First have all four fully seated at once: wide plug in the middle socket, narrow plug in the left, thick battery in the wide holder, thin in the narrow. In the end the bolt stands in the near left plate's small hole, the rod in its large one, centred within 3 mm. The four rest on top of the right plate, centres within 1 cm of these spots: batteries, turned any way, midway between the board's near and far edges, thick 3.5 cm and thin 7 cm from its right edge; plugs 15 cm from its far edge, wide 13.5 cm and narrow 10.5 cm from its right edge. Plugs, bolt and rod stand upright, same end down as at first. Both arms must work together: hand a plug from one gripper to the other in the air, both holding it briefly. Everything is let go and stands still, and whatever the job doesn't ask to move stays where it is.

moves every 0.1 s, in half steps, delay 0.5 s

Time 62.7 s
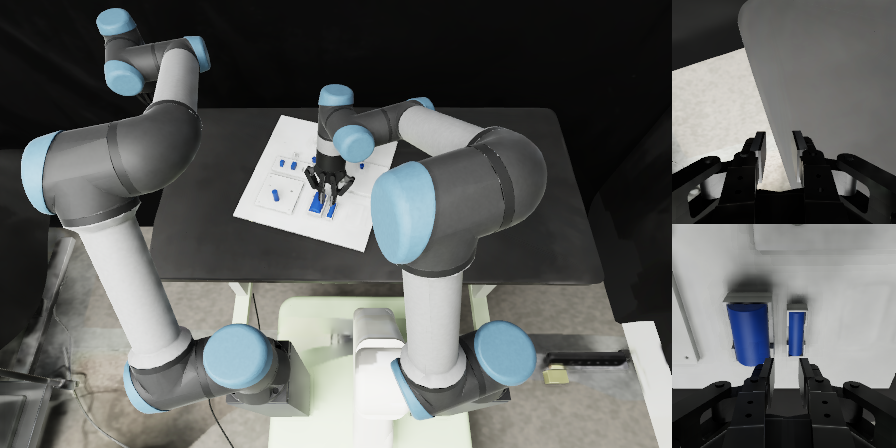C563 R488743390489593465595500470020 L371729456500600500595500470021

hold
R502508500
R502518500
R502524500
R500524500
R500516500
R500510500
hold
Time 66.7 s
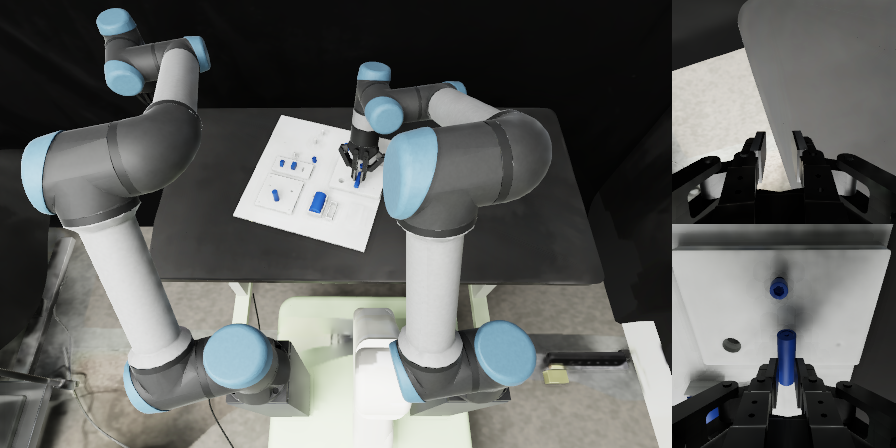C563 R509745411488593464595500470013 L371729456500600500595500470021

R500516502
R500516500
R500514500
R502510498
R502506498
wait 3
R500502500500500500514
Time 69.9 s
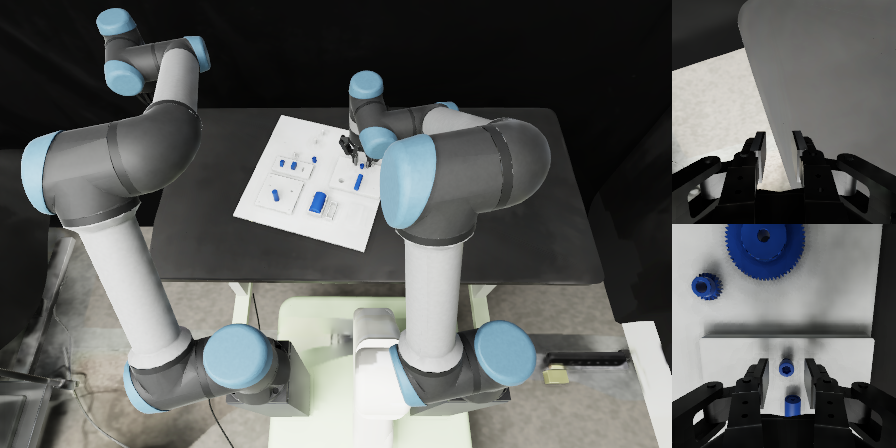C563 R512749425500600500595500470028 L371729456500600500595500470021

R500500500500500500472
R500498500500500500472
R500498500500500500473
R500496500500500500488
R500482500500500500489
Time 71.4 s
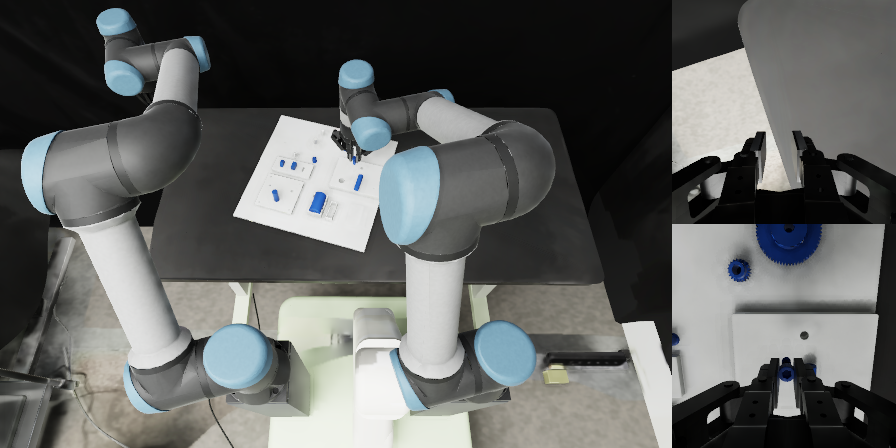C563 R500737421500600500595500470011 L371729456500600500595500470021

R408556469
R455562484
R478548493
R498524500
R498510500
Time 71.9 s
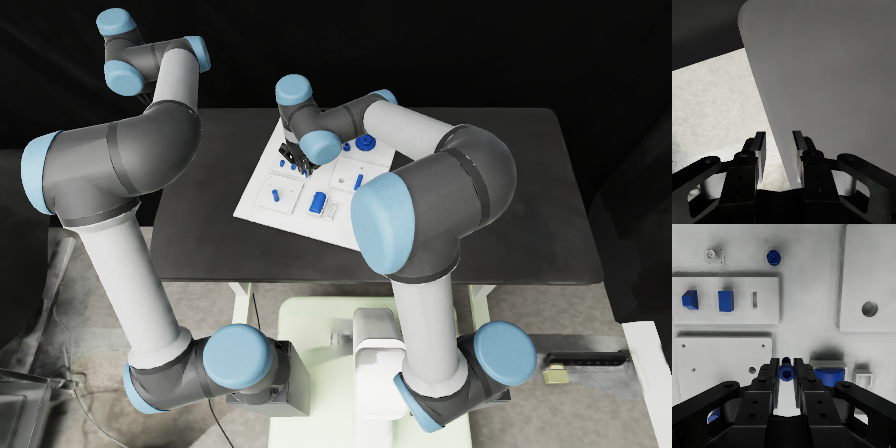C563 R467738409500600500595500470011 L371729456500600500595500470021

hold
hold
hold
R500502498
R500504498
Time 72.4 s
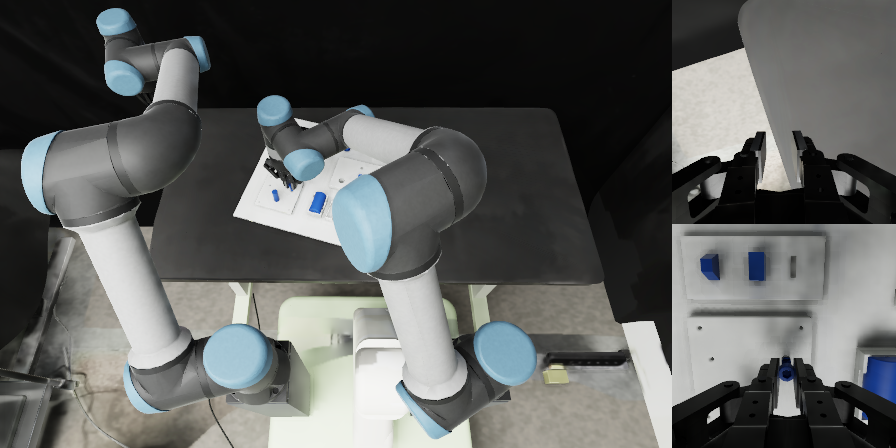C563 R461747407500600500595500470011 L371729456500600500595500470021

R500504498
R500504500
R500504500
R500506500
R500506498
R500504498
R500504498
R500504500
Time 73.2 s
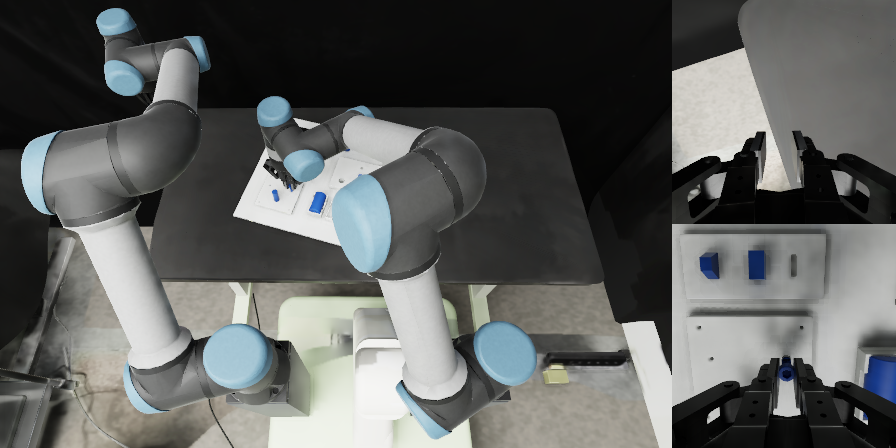C563 R461748407500600500595500470011 L371729456500600500595500470021

R500506500
R500506500
R500508500
R500508500
R500508500
R500506500
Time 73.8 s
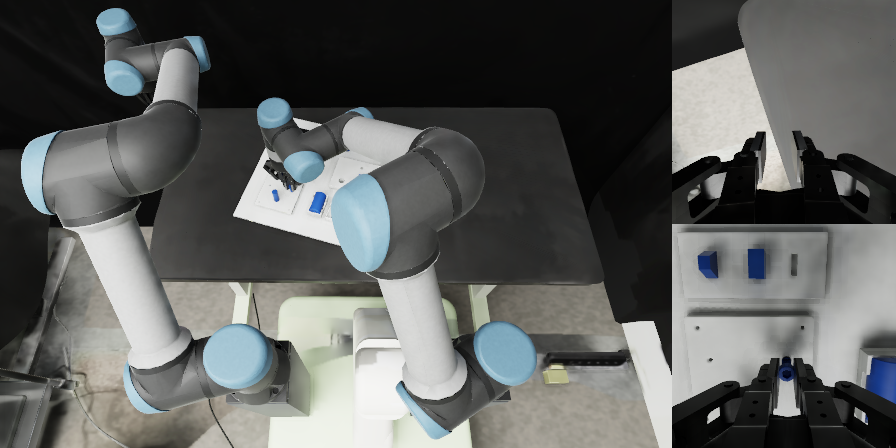C563 R461749407500600500595500470011 L371729456500600500595500470021

R500506500
hold
hold
hold
hold
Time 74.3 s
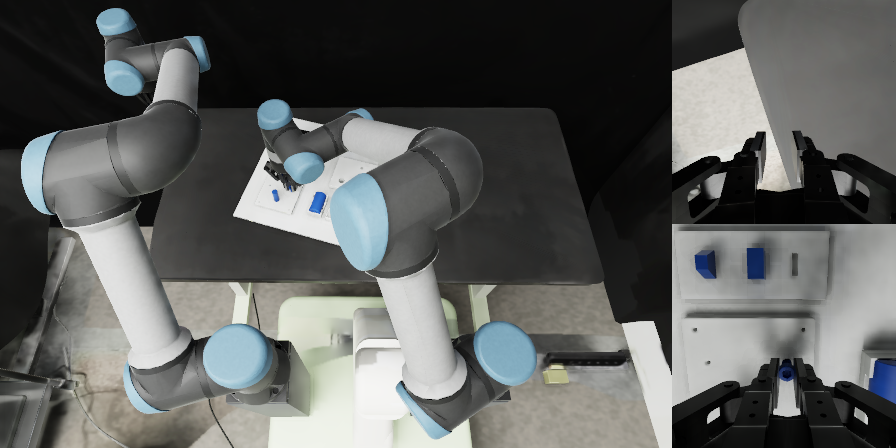C563 R461750407500600500595500470011 L371729456500600500595500470021

R502500500500500500514
R502500500500500500513
R502484498500500500513
R500470500500500500505
R516448491
R531436482
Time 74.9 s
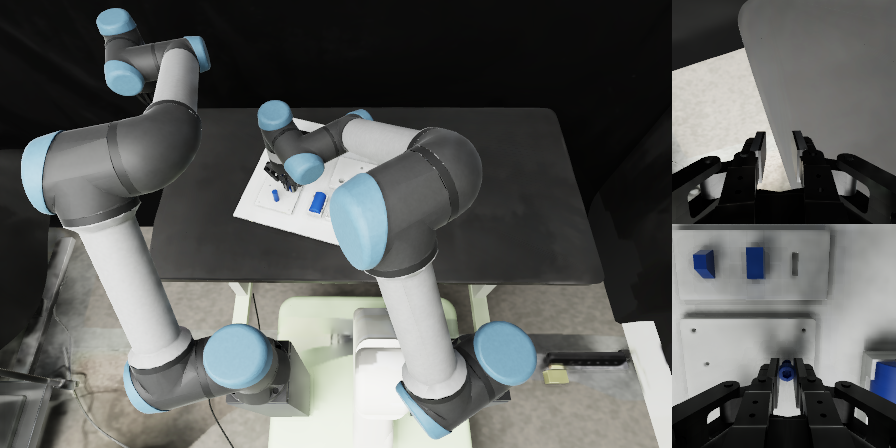C563 R461751407500600500595500470011 L371729456500600500595500470021

R566452459500500500523
R589476445500500500523
R587500447500500502522
R568506460502500502509
R535508480
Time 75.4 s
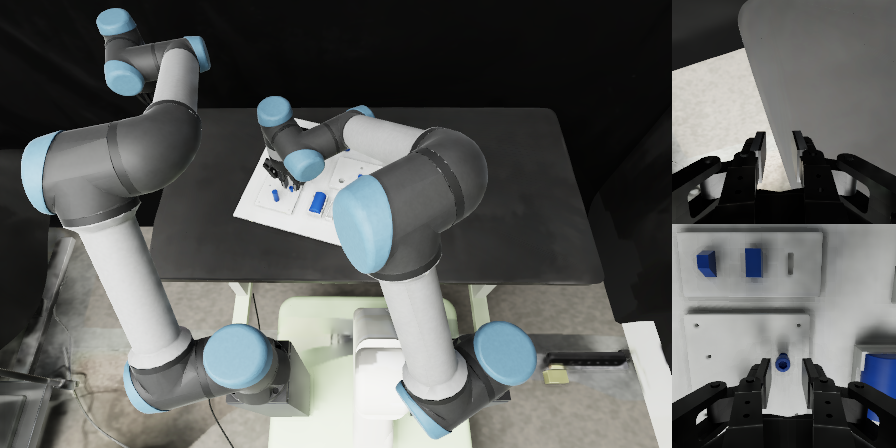C563 R464744405500600500595500470024 L371729456500600500595500470021

R518506493
hold
hold
hold
hold
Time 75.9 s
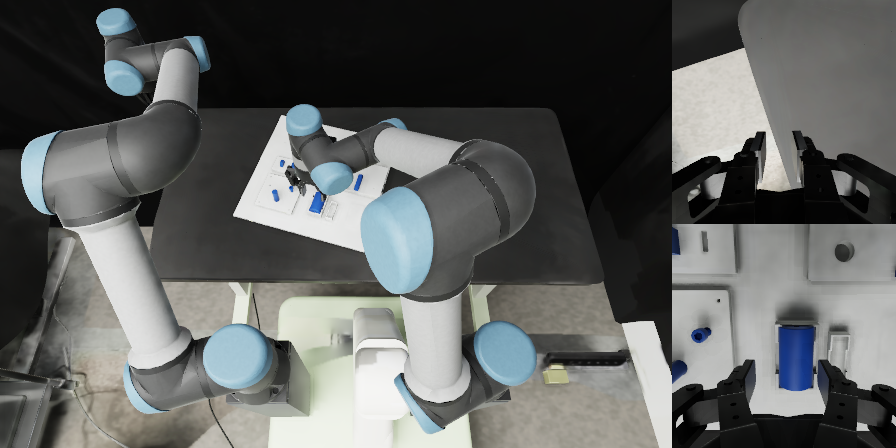C563 R480744395500600500595500470047 L371729456500600500595500470021

hold
R500504500
R500512500
R500528500
R500540500
R500538498
R500528498
R500516498
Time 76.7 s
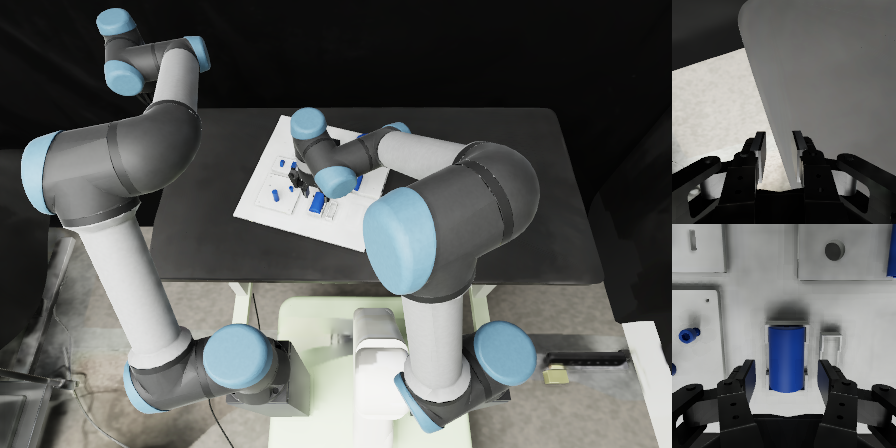C563 R480744395500600500595500470047 L371729456500600500595500470021

R500510500
R500504500
hold
hold
hold
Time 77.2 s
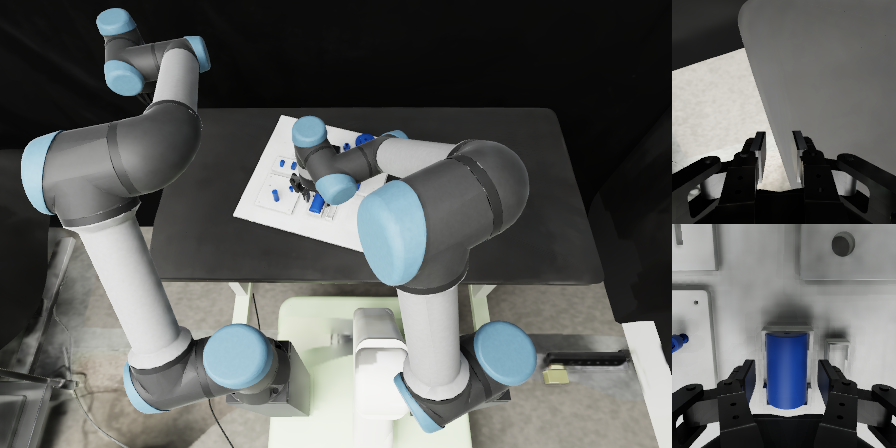C563 R480751395500600501595500470047 L371729456500600500595500470021

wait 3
R500500500500500500460
R500498500500500500460
R500496500500500500460
R500496500500500500469
R500484500500500500470
R500472500500500500470
R502440502
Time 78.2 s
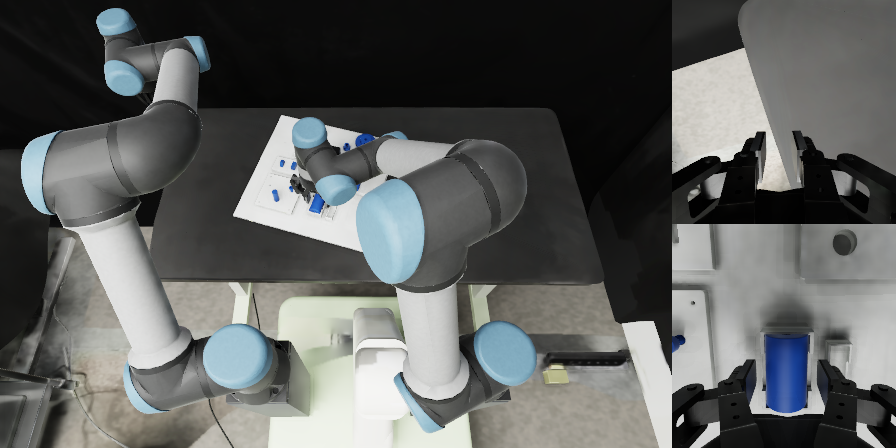C563 R480751395500600500595500470039 L371729456500600500595500470021

R502416502
R527420513
R551440521
R598470537
R622484544
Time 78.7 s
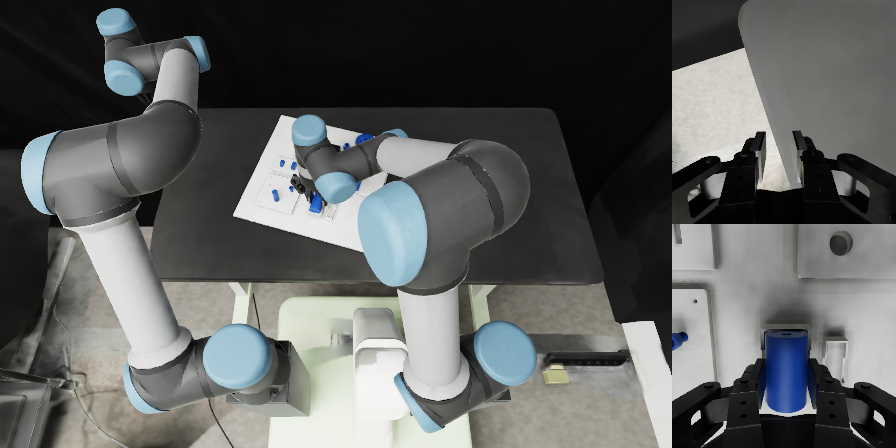C563 R480749395500600500595500470030 L371729456500600500595500470021

R641500549
R637504547
R610526538
R582544528
R541548514
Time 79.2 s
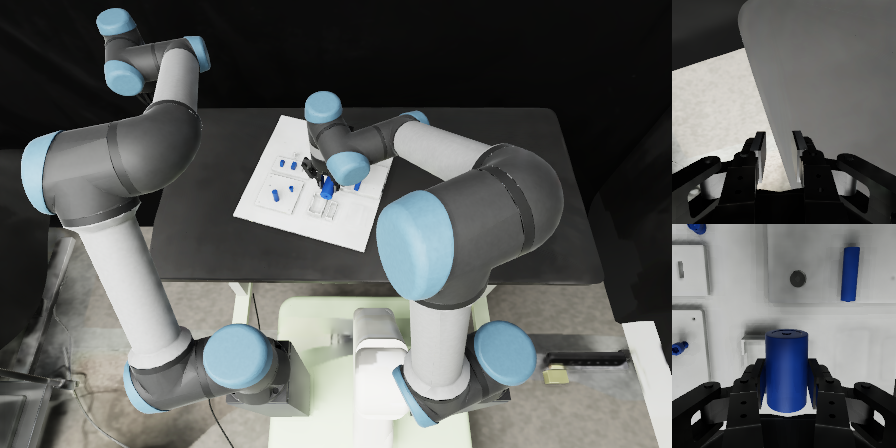C563 R495736400500600500595500470030 L371729456500600500595500470021

R518538505
R502520500
R500508498
hold
hold
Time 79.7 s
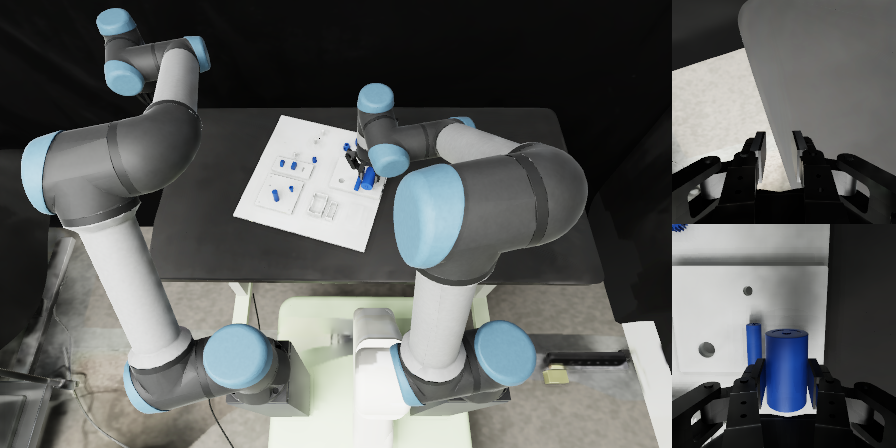C563 R517742408500600500595500470030 L371729456500600500595500470021

R500504496
R500508496
R500512496
R500514498
R500512498
R500508500
hold
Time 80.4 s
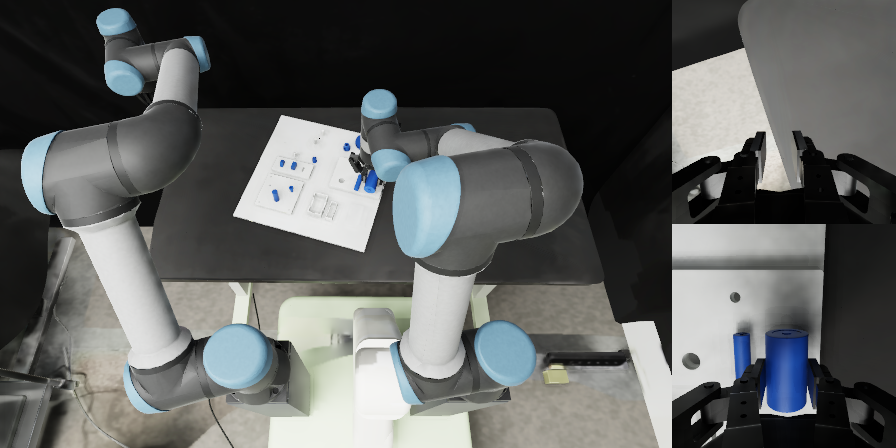C563 R518746408500600500595500470030 L371729456500600500595500470021

hold
hold
hold
R500500498500500500514 L518500495498500500500
R500500498500500500509 L536500490
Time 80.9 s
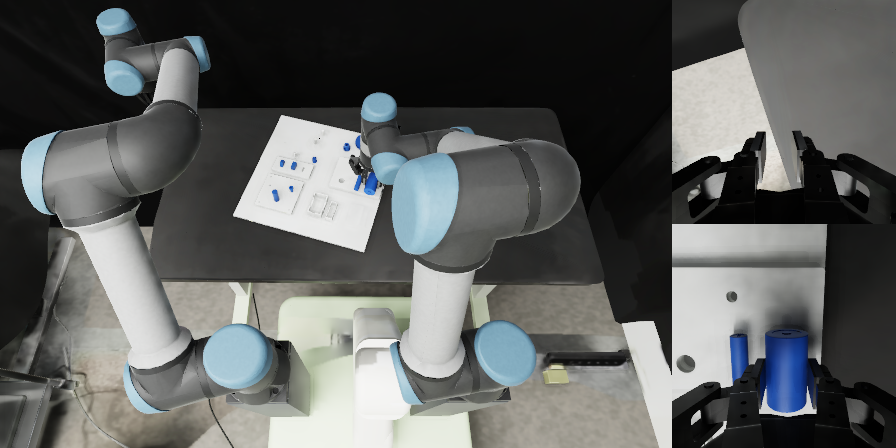C563 R518748408500600500595500470030 L371729456500600500595500470021

R500486500500500500509 L583500478492500502507
R500472500 L616498468490500503507
R500432500 L648498460488500505506
R500400500 L654498456488500505500
R492380506498512506500 L660498456488500505500
R487384511497524512500 L660498454488500503500
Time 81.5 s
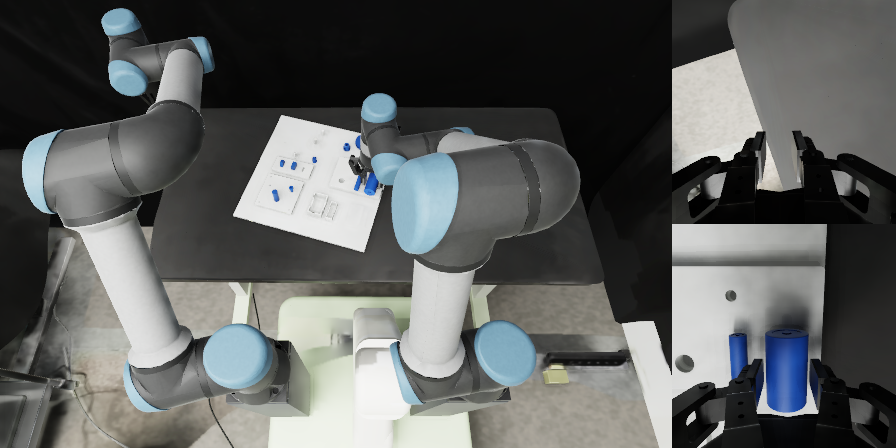C563 R518748408500600500595500470038 L376729455500600499595500470021

R473416519489552525488 L658498456488500503500
R463446526484572535488 L658498454486500505500
R452476533476594545488 L660498456486500505500
R450488537475600549500 L660498454488500505500
R448494539473604549500 L650510456488500503500
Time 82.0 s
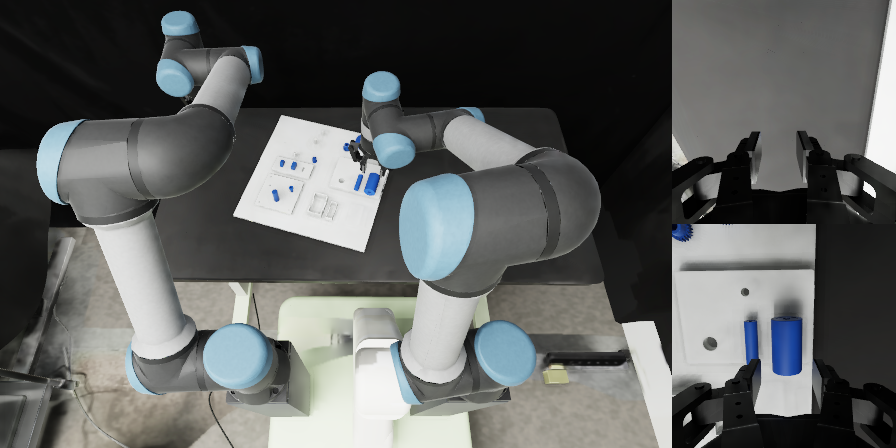C563 R518731408498600499594501466039 L409729446497599490595500470027

R448496539475602549500 L640522459488500503500
R450498537474600547500 L599560471492500502500
R452500535474598547500 L565592479
R463508528480576537500 L523592489
R473514519485558527500 L510568495
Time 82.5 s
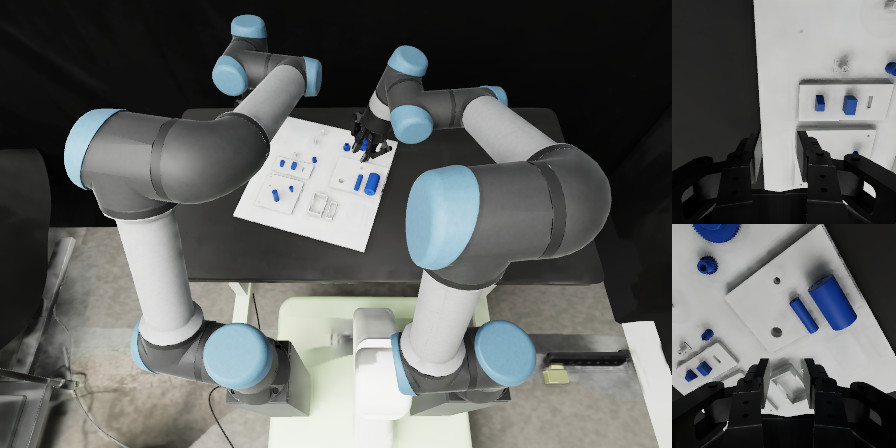C563 R507722415461592496544516412026 L449729435493598479595500470027

R489516511493528512500 L500534498
R494512504496512506500 L500518498
R500508500 L498506496
L498504496
L500504498
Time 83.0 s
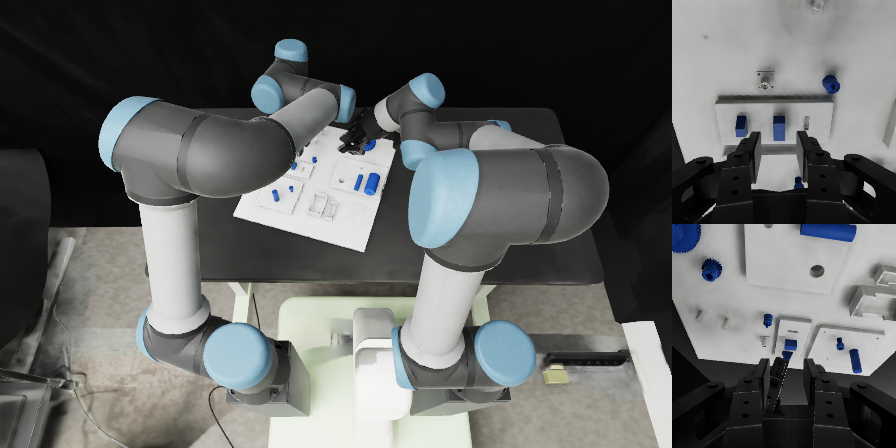C563 R497722423437576518475503403026 L463744432492597476595500469027

hold
hold
hold
hold
L500506500498502500500
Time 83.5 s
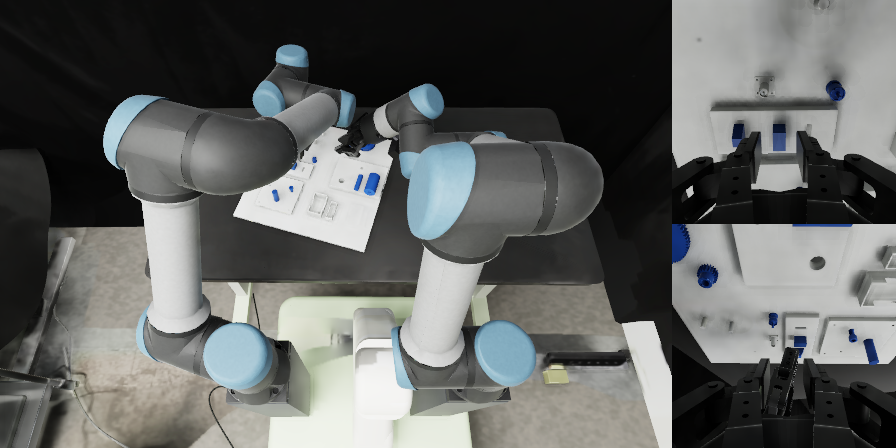C563 R496724423436574520470500405026 L463746431492597476595500470027

L500512500
L500524500
L500530500
L500530500
L500522500
L500512500
L500506498
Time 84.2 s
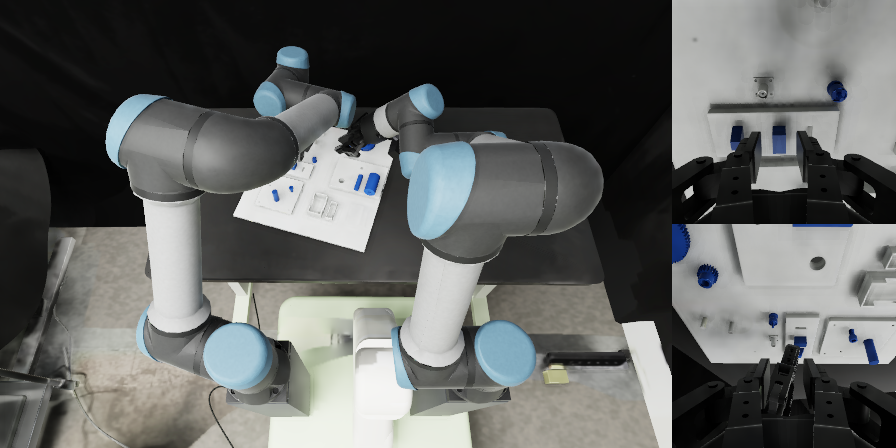C563 R496724423436574520470500405026 L463747431492596475595500469027

hold
hold
hold
hold
L500500500500500500473
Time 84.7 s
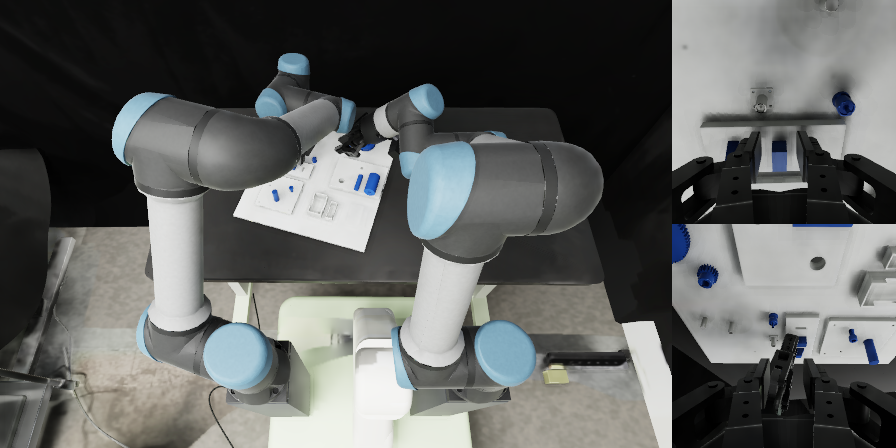C563 R496724423436574520470500405026 L463752431492597475595500469027

L500498500500500500473
L500498500500500500475
L500498500500500500490
L500484500500500500489
L500472500500500500489
L502438500500496500490
L504412502500492500490
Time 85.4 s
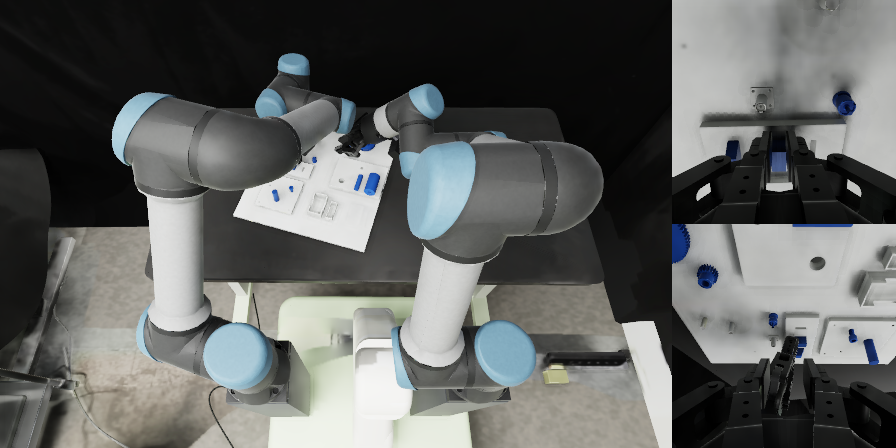C563 R496724423436574520470500405026 L463752431492597475595500469011

L512408501502464500490
L518426501502440500490
R496504502 L528458499502406500490
R492508502 L534476500502392500490
R480522507 L538490498502380500490
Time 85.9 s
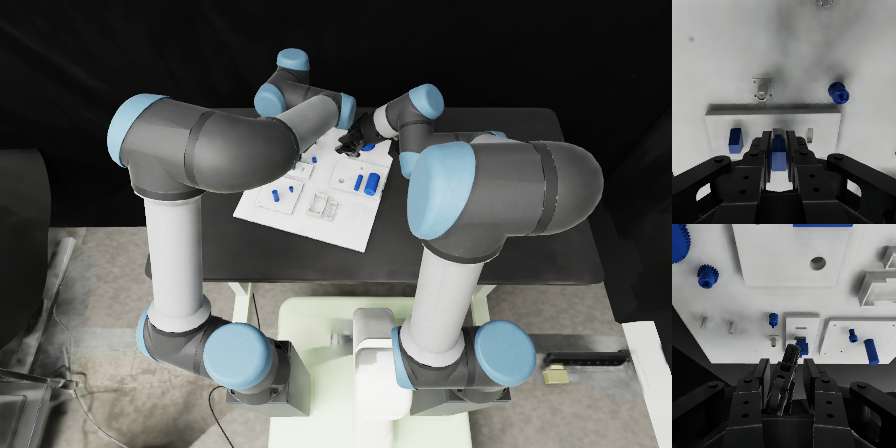C563 R496724423436574520470500405026 L463746431492596474595500470011

R470530510 L536492498502382500490
R463540514 L534494496500384500490
R461540514 L532496498500386500490
R469530512 L526504499500410500490
R478518509 L520512499502432500490
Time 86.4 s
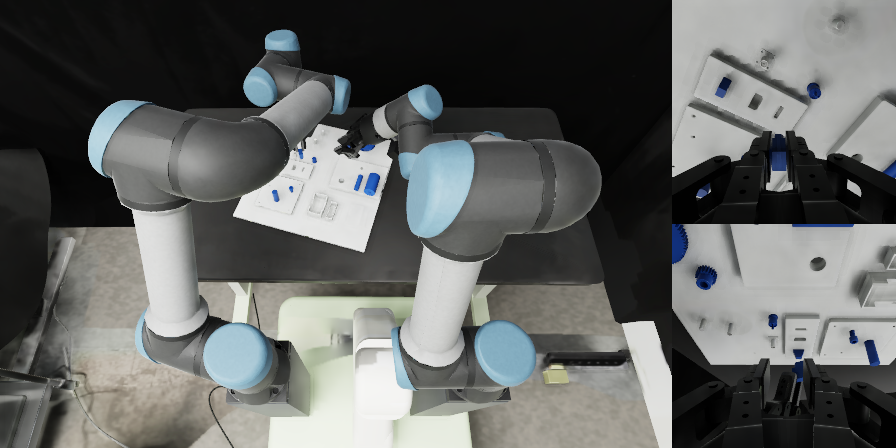C563 R496725423436574520470500405026 L469735430508596475595500530011

R490506507 L510514499502468500490
R494500504 L504510500502484500490
R498496502
R498496504
R498496504
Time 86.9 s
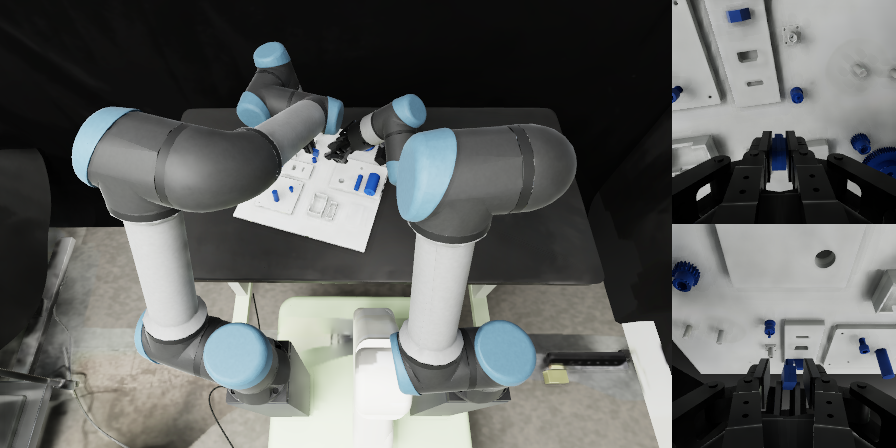C563 R488734425436574520470500405026 L476737429524597490537501593011

R498496502
hold
hold
R496502502
R492506502
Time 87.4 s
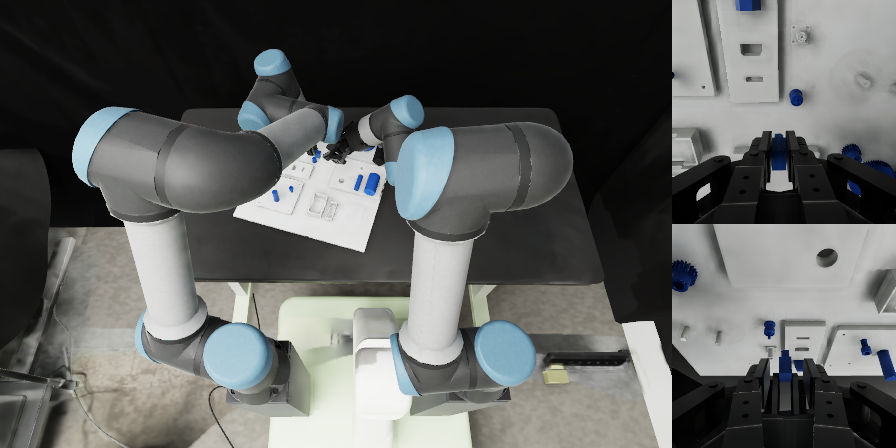C563 R488735426436574520470500405026 L477738429525597492530500595011

R486518505
R480526507500500502500
R482524507
R486518505500500504500
R494508500
R496506500
hold
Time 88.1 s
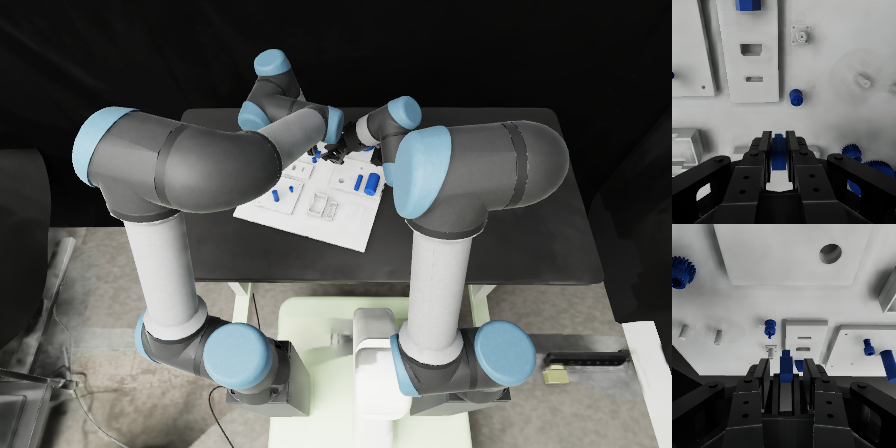C563 R486737426436574520470500405026 L477738429525597492530500595011

hold
hold
hold
R500502500500500500486
R500500500500500500486
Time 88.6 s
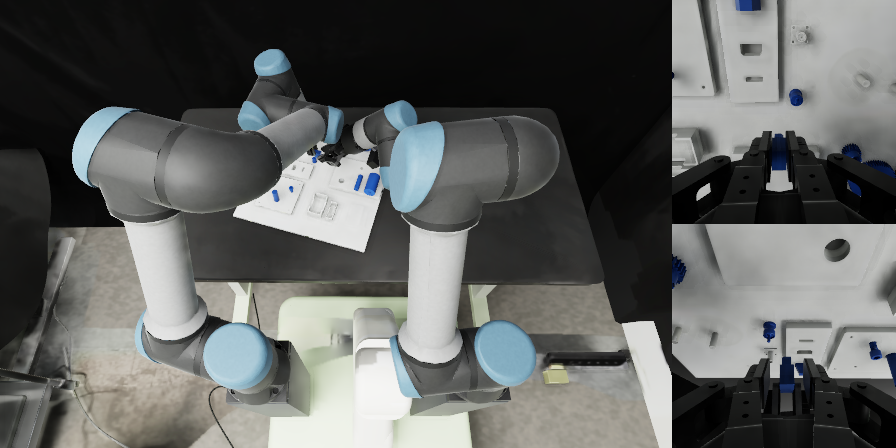C563 R484739427435573521470500405026 L477738429525597492530500595011

R500500500500500500487
hold
R500500500500500500487
R500500500500500500487
R500500500500500500488
R500500500500500500490
R500500500500500500490
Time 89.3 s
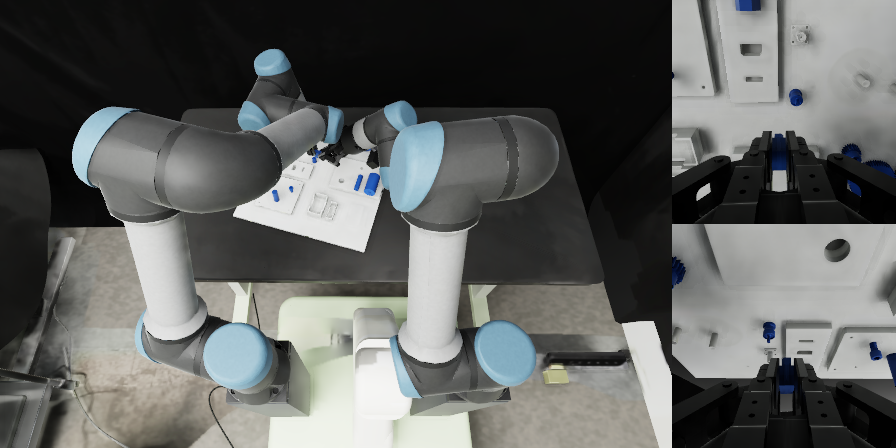C563 R484739427435573521470500405013 L477738429525597492530500595011

R500500500500500500490
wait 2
L500500500500500500514
L500500500500500500514
L494490502500506500514
L490482503502512500505
R512500497 L472472503506542504500
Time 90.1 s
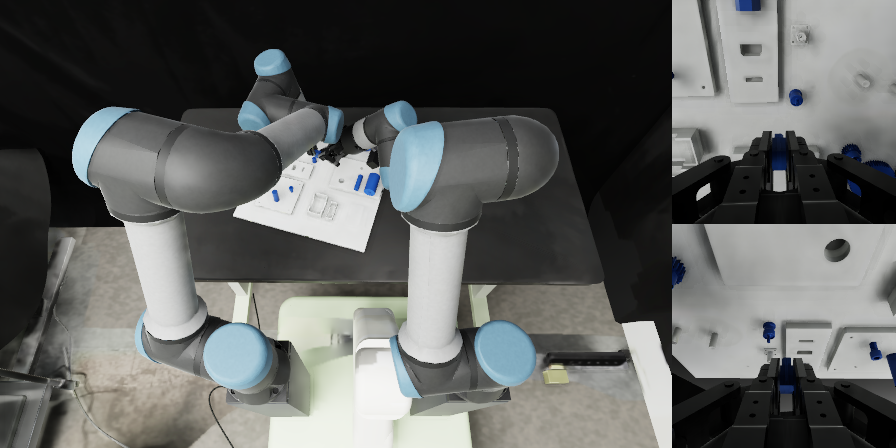C563 R484739427435573521470500405011 L477738429525597492530500595011

R522500497 L458468504512564505500
R556504493500500498490 L444476507516594507500
R582508490 L442488507518606507500
R586522490498500498490 L440496507520616509500
R570534490 L438498507521616511500
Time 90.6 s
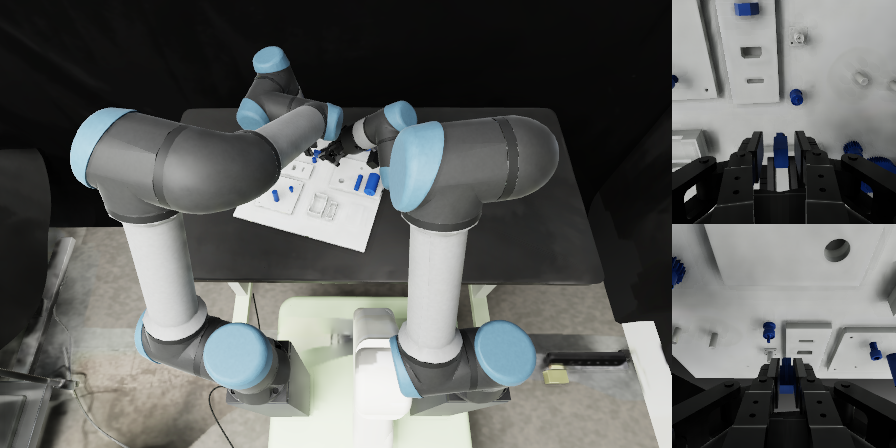C563 R484739427435573521470500405011 L475736429523597491539499592025

R536534496 L440504507521612511500
R518528497 L442510507518610509500
R502512500 L454542504514584507500
R502506498 L464570504510564505500
R500500500 L480576501506530504500
